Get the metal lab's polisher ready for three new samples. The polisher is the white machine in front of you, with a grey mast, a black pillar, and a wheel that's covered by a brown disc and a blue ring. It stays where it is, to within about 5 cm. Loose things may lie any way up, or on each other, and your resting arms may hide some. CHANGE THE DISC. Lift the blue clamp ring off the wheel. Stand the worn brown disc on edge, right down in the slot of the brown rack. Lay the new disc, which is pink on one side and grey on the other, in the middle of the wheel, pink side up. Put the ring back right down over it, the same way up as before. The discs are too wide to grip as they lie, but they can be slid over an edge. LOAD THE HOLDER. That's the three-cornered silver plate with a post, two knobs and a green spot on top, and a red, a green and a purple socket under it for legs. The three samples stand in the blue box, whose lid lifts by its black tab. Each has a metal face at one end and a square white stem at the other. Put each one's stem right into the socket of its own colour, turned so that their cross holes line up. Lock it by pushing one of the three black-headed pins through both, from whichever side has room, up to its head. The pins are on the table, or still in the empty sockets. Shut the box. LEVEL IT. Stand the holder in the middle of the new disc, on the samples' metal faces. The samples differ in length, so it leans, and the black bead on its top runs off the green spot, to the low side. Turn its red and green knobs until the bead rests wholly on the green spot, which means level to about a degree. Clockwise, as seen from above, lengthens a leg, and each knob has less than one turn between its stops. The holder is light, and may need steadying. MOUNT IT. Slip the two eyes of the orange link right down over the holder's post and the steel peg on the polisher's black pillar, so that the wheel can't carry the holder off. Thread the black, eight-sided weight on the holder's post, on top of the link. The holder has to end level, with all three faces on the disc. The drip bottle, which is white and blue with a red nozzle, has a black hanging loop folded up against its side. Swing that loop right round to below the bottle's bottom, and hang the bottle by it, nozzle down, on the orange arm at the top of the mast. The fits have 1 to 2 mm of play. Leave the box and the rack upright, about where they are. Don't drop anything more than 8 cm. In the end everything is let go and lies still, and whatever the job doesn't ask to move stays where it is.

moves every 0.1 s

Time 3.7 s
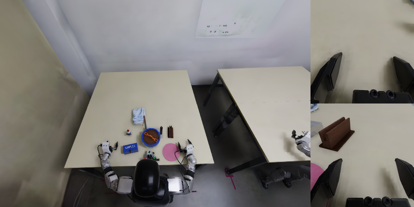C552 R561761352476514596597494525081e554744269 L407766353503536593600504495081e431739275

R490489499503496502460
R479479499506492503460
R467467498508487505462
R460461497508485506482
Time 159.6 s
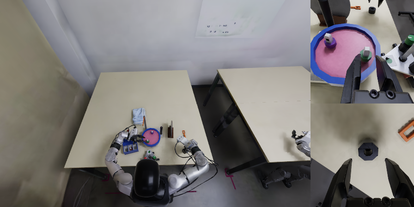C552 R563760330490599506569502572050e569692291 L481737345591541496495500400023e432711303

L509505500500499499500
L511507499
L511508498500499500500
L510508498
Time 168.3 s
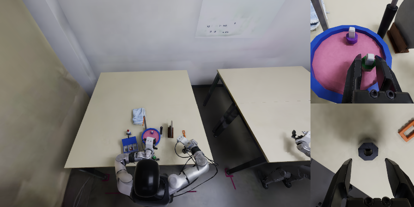C552 R563760330490599506569502572050e569692291 L499742350524540588597498475021e443727304

hold
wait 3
L500496500
L500491500
L491481501500501504500
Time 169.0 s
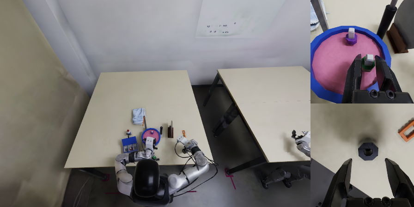C552 R563760330490599506569502572050e569692291 L499742350524540588597498474021e443727304

L481472503500502507500
L469476502501506515500
L465484499500511520500
L471491495500517525500
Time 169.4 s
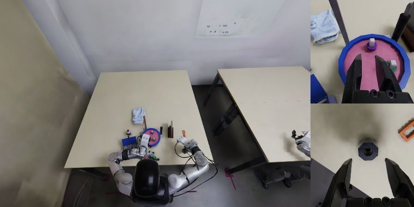C552 R563760330490599506569502572050e569692291 L487734352522543588593517468021e434715304

L480492493499521526500
L496495489497525527500
L504497487496526527500
L511501485492527527500
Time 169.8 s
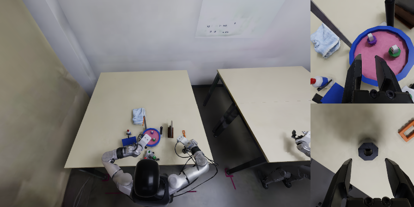C552 R563760330490599506569502572050e569692291 L487730348534553578569542441021e430703302

L508503486490524527500
L496505491486518526500
L486506494483513525500
L467508499480506523500e505482500
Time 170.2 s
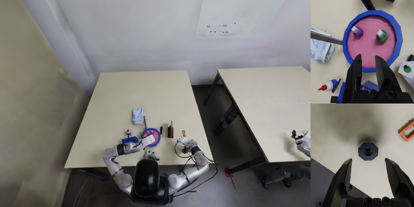C552 R563760330490599506569502572050e569692291 L488731344534571561541547422021e433695305

L456509501478502522500
L443513503477497520500
L437516503477495519500
L437526496476495520500
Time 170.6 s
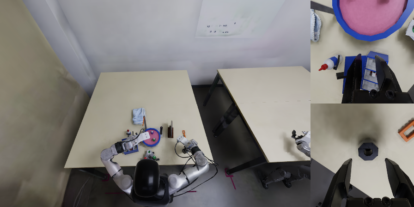C552 R563760330490599506569502572050e569692291 L469736343513593534529529409021e432689303

L442532490475498520500
L452533485477499519500
L460531485479499518500
L473523488485500513500
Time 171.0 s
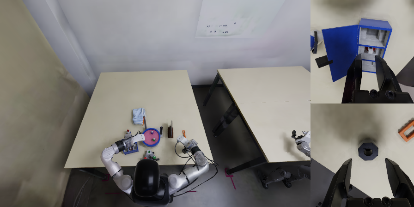C552 R563760330490599506569502572050e569692291 L455748337492599506524508403021e433688303

L481515493490499510500
L488508496495498505500
L493505498497498503500
L494504499498498502500
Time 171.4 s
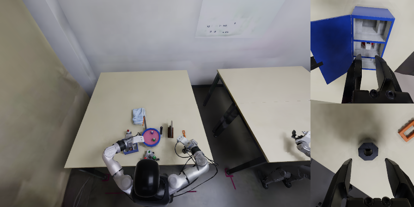C552 R563760330490599506569502572050e569692291 L451751335485599499523503403021e435689305

L494505499497498503500
L496503499498499502500
L497501501
L497499502
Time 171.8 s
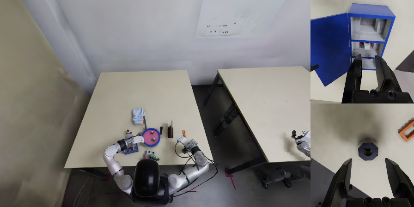C552 R563760330490599506569502572050e569692291 L451753334483599497522501402021e435690305

L498499502
L498499502
L498498502
L498499502
L498499502
L498499502
L498498502
L498498502
L498499502
L498498502
L498498502
L498499502
L498498502
L498498502
L498499502
L498499502
L498498502
L498498502
L498498502
L498498502
L498498502
L498498502
L498498502
L498498502
L498499502
L499499502
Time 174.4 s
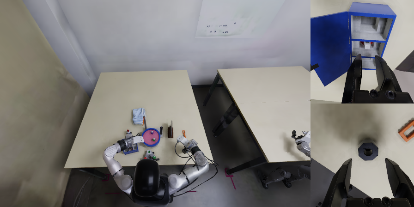C552 R563760330490599506569502572050e569692291 L450753334483599497523500403021e435690305

L499499502
hold
hold
hold
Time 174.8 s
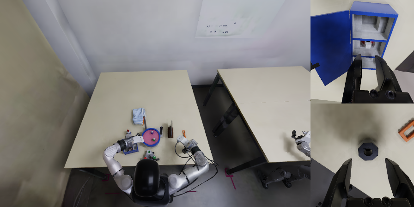C552 R563760330490599506569502572050e569692291 L450753334483599497523501403021e435690305

hold
L499504500499499503500
L498509500498499505500
L497513499498498505500
L496514499499498504500
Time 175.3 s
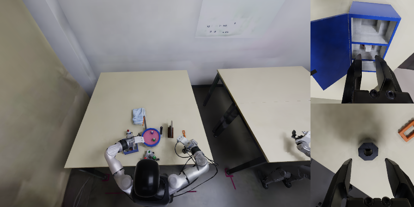C552 R563760330490599506569502572050e569692291 L450755334479598495524500403021e437691307

L497510500
L499508500
L500508499
L501508499
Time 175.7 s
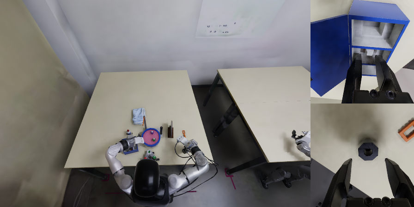C552 R563760330490599506569502572050e569692291 L449758334478597495525501403021e437693308

L501508499
L501509499
L501507498
L502504499
